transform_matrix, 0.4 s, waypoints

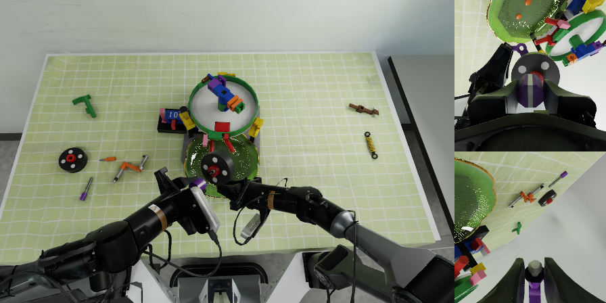R 200 -18 178, 34 84 -42, -61 54 58, 15. L 172 43 285, 60 -51 -62, 80 45 40, 28. Camera -3 1 868, 41 -4 -91, -4 -100 3
right matrix: -0.713 -0.615 0.338 0.200 -0.064 0.536 0.842 -0.018 -0.699 0.578 -0.421 0.178; gripper: 0.015
left matrix: -0.079 0.799 0.597 0.172 0.732 0.453 -0.509 0.043 -0.677 0.396 -0.620 0.285; gripper: 0.028

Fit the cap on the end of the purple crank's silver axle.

right matrix: -0.712 -0.616 0.338 0.200 -0.065 0.536 0.842 -0.018 -0.699 0.577 -0.421 0.178; gripper: 0.000
left matrix: -0.041 0.786 0.617 0.182 0.705 0.460 -0.540 0.037 -0.708 0.413 -0.573 0.294; gripper: 0.000
